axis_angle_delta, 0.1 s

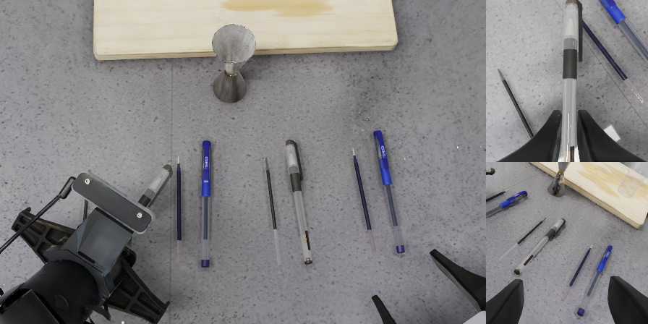R 221 -189 126, 79 37 -49, 54 -79 28, 63. L 279 98 53, 48 -18 -86, -54 -83 -13, 10. Camera 154 5 718, 30 -6 -95, -2 -100 6

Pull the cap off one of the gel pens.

right position: 1.5 4.2 1.5; rotation: -0.55 0.19 0.81 14.9; gripper: 5.5
left position: -0.1 -1.4 1.1; rotation: 0.04 -0.27 -0.96 16.6; gripper: 0.0
